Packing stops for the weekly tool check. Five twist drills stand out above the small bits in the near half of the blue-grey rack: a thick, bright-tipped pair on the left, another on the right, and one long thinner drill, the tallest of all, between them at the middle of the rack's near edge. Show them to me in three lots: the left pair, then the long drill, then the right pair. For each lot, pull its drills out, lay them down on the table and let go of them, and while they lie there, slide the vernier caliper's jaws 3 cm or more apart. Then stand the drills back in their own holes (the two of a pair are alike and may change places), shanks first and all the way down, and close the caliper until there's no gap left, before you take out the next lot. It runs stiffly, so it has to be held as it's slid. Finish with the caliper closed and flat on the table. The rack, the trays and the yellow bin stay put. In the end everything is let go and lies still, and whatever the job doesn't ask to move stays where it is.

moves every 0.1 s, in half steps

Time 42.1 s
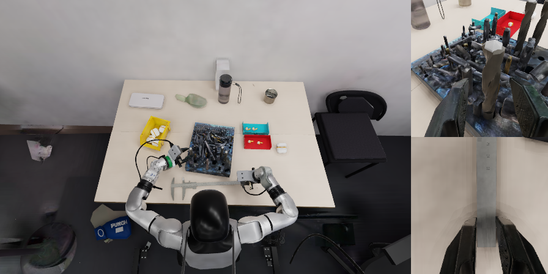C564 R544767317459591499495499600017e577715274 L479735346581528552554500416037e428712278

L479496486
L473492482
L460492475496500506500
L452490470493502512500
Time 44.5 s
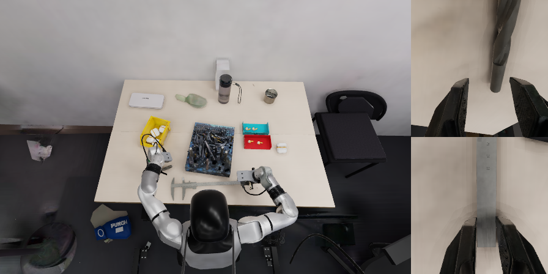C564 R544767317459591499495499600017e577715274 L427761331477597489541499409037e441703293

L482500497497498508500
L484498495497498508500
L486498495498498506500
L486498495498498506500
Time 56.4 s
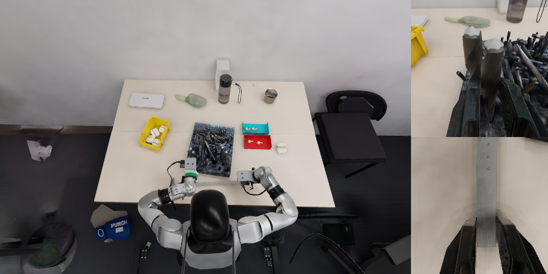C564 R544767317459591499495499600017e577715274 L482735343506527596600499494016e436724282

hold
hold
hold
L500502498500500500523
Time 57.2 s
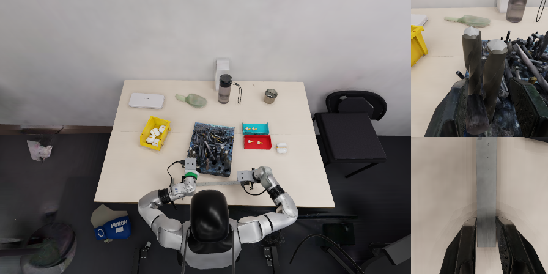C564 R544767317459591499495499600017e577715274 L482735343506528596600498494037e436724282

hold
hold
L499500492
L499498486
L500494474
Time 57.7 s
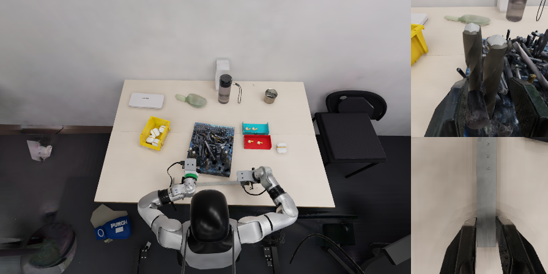C564 R544767317459591499495499600017e577715274 L482735341506528596600498494037e436724281

L498492466
L498494452496508504500
L498496442491518509500
L499506438481536519507
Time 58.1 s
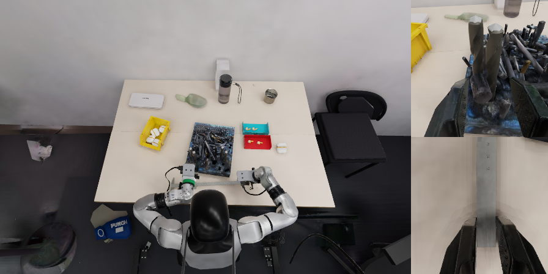C564 R544767317459591499495499600017e577715274 L481734335508529595600501491037e433722279

L500512440474548522507
L502520446470556526507
L510524451468558524500
L509534457468558526500
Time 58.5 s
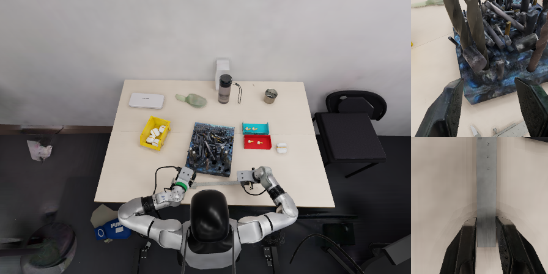C564 R544767317459591499495499600017e577715274 L480737325532548581589515456046e423707271

L507540460468558526500
L498548468468554528500
L494548473470554530500
L490552477470552532500
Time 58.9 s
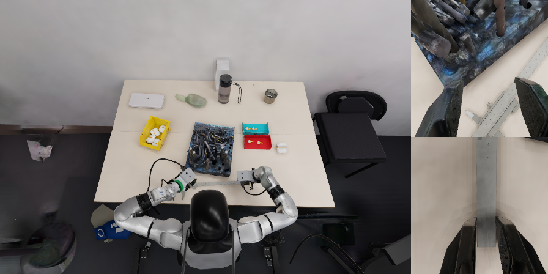C564 R544767317459591499495499600017e577715274 L481744319548567556564517425046e423702270

L486558479467552534500e512516531
L484560479467552534500e515520537
L481556485471550534500
L479548490476546532500
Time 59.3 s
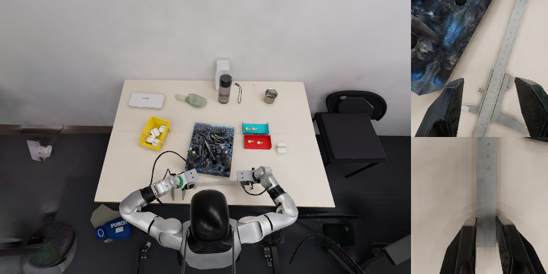C564 R544767317459591499495499600017e577715274 L481753315549583526532511406046e426704277

L481550487474542530500
L481542489478534524500
L485534489482528521500
L488524493489520513500
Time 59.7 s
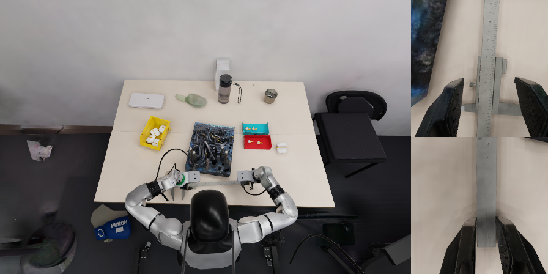C564 R544767317459591499495499600017e577715274 L479760312540591506510502400046e430705283

L492516495491514509500
L496508498496508506500
L498502502
hold
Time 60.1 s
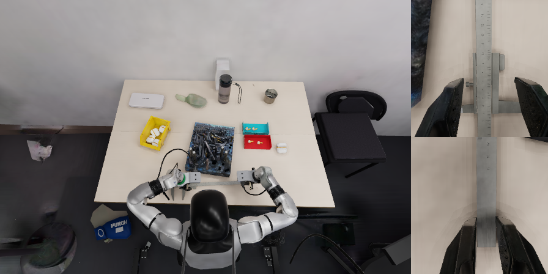C564 R544767317459591499495499600017e577715274 L478762312537593501504500400046e431705284

L498498504
L498498504
L500496504
hold
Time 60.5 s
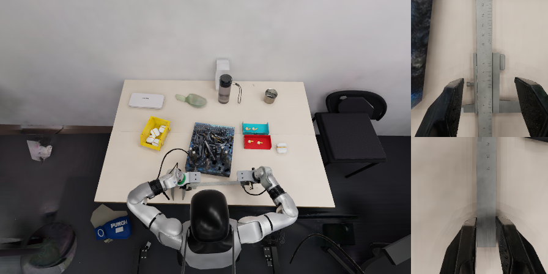C564 R544767317459591499495499600017e577715274 L478762312537593501504500400046e431705284

hold
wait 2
L498508500
L498516500500498500500
L500526500
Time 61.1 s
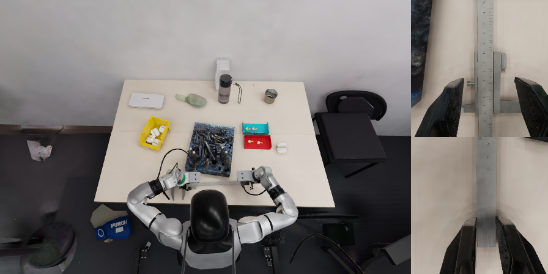C564 R544767317459591499495499600017e577715274 L478763312537593501505499400046e431706284

L500532498
L498530500
L498526500
L500520500
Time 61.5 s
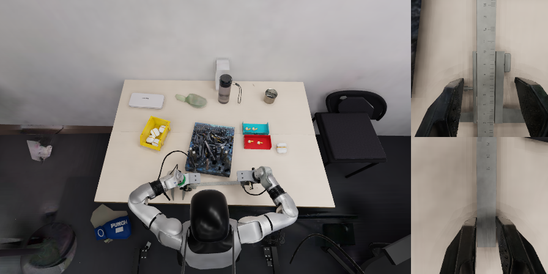C564 R544767317459591499495499600017e577715274 L478767312537593501506499400046e431708284

L500516500
L500510500500500500460
L500508498500500500460
L498508498500498500467
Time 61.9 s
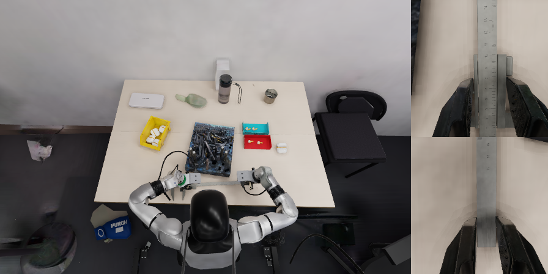C564 R544767317459591499495499600017e577715274 L479768312538593501504500400029e431708284

L496508498500498502471
L496508498500498502471
L496508498500498502471
L496502498
L496496498
L494496498
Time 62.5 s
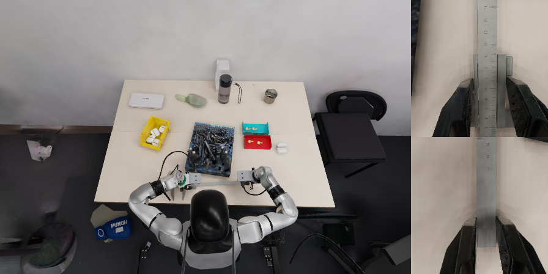C564 R544767317459591499495499600017e577715274 L479768312537593502505500400029e431708284

L490496499
L474496500
L460498501
L454500501
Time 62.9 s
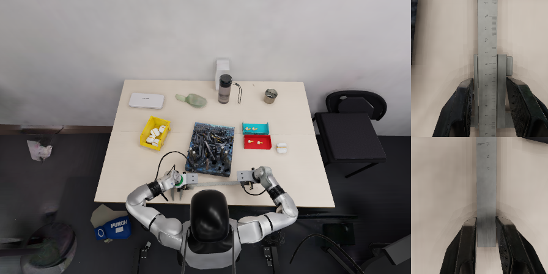C564 R544767317459591499495499600017e577715274 L474767312537593502505499400029e429707282

L458500501
L466500500
L472500500
L474500500
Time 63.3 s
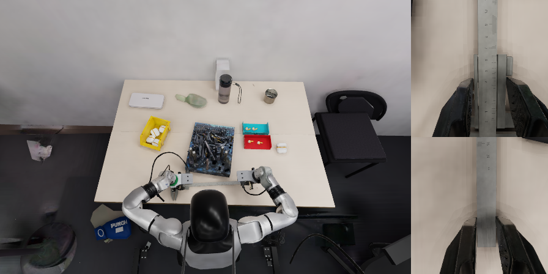C564 R544767317459591499495499600017e577715274 L469767311537593501505499400029e427705279

L476502500
L478502500
L478502500
L480502501
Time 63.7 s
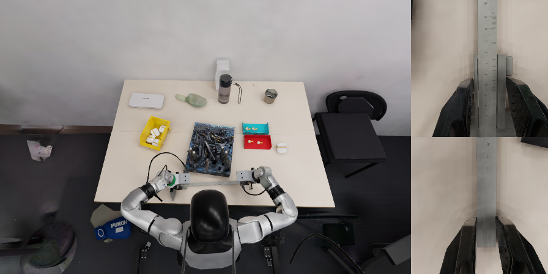C564 R543767317458591499495499600017e577716274 L467767312539592502505500400029e426705277

R504500500 L484502499
R506500500 L486502497
R506500500 L490504497
R506500500 L494504498
R508500501 L494504500
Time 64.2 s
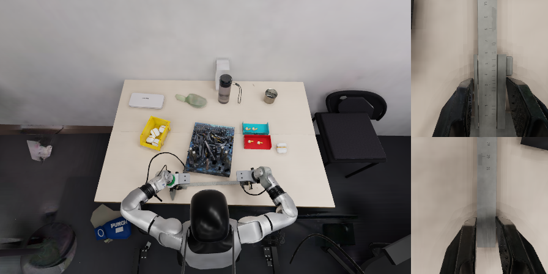C564 R543767317457590499495499600017e577716274 L467767312539592502505500400029e426705277

R508500501 L494504500
R506500500 L494502500
R504500500 L492502499
R504500500 L492502501
R504500500 L492502501
R504500502 L492502501
L494502500
R504500500500500498514 L494502500
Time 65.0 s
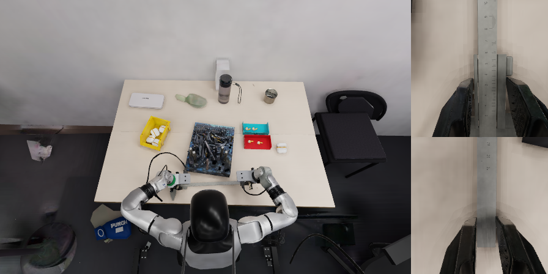C564 R543767317458591499495499600017e577716274 L467767312538592502504500400029e426705277

R502500500500500498509 L494502500
R500498500500500500506 L494502500
R492500499
R492500499
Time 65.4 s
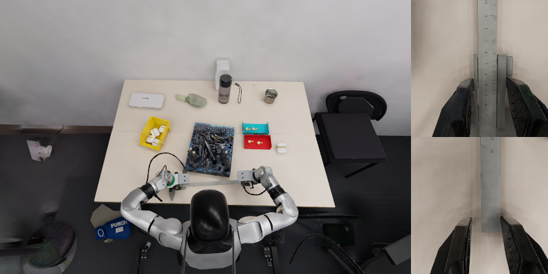C564 R545767317460592499495499600025e578715274 L465768311536593502506499400029e426705277

R492500499
R492488499
R492476499
R488446501501502508509
R482422503503506514509
R464402505508516531505
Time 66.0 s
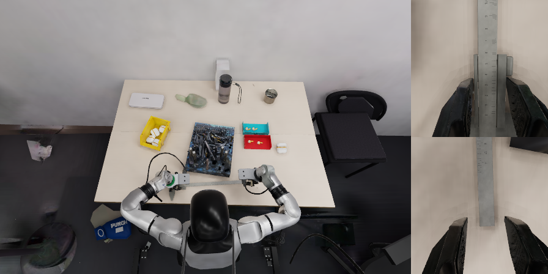C564 R544759317457590501499499600033e579711273 L465768311537593502506500400029e426705277

R448390504511526545500
R437390505514530555500
R431390509516532557500
R425408511516532557500
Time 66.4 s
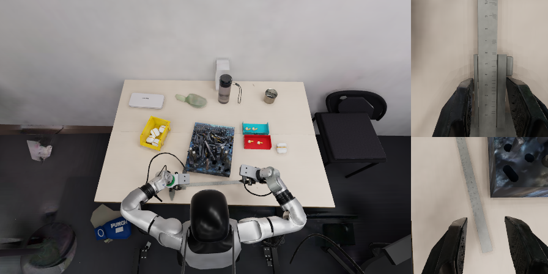C564 R535743318434573517520495598033e581709268 L465768311537593502506500400029e426705277

R421420510516532555500
R415442510516532555500
R413458510514532551500
R417472512511526543500e478560504
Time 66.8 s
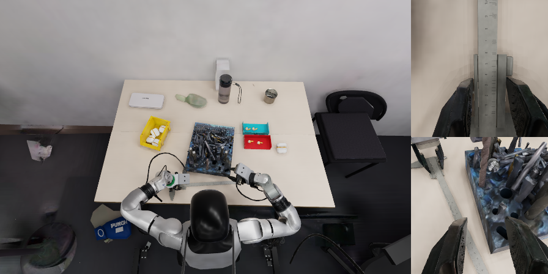C564 R520733320420546538541496591033e579719266 L465768311537593502506500400029e426705277

R421480514509522535500
R429490517504514524500
R436496519503508518500
R455502515499504510500
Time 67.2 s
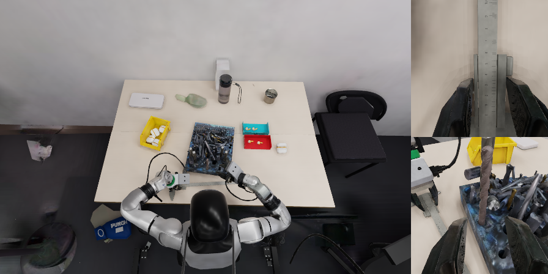C564 R508731324418532548550499587033e574726270 L465768311537593502506500400029e426705277

R467506510498502506500
R484506505
R492502501
hold
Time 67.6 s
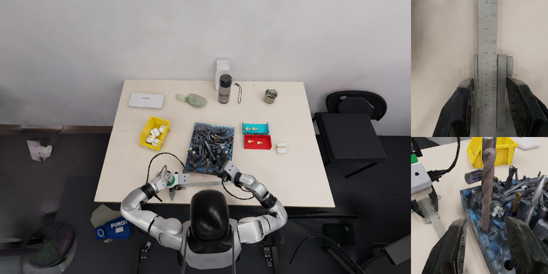C564 R506732326418531548551501586033e572728272 L465768311537593502506500400029e426705277

R496498498
R496496498
R496496498
R496498498
R496498498
R496498498
R498496498
hold
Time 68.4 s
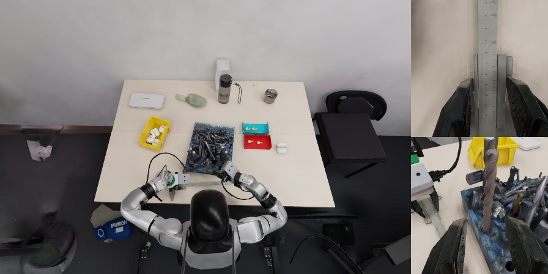C564 R505732325418531548550501586033e571728273 L465768312537593502506500400029e426705277

hold
hold
R491502509
R483504517
R472514526
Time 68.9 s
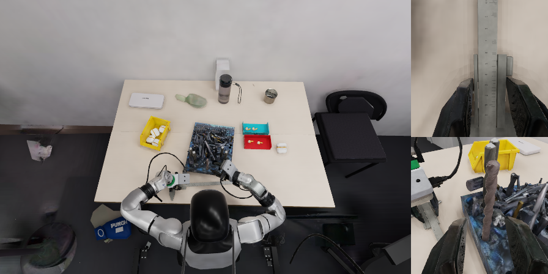C564 R504730326417529548550500587033e570729274 L465768312537593502506500400029e426705277

R470522530
R470524526
R474524520
R483520513
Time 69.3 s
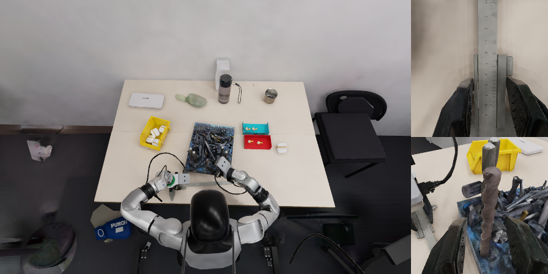C564 R498733331417529548550501587033e566731279 L465768312537593502506500400029e426705277

R487514511
R494510506500500498467
R498506504500500498467
R500504502500500500480
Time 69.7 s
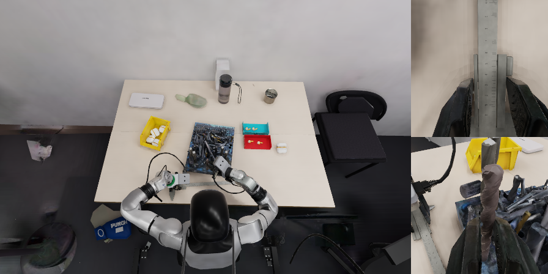C564 R496734332418530548550500586011e564731281 L465768312537593502506500400029e426705277

R500504502500500500490
R500502502500500500490
R500502500500500500490
R502502498
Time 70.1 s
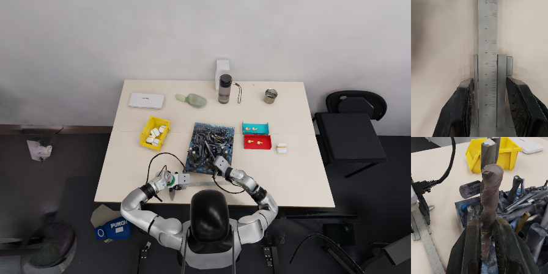C564 R496734332418530548550500586011e564731281 L465768312537593502506500400029e426705277

R504502498
R504490498
R504478498
R502458498
